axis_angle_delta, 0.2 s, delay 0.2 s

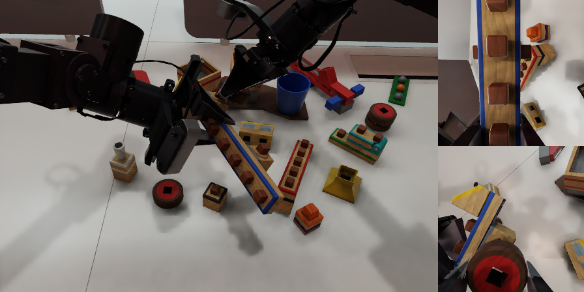R 373 5 177, -7 64 -77, 76 -46 -46, 52. L 307 29 154, 6 -89 -46, -22 44 -87, 31. Camera -74 40 533, 68 -2 -74, 0 -100 2

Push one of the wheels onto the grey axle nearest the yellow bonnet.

right position: -0.5 -0.5 0.0; rotation: 0.59 -0.43 0.69 0.3; gripper: 1.1
left position: 0.1 0.3 -0.5; rotation: 0.51 0.54 0.67 1.5; gripper: 0.0
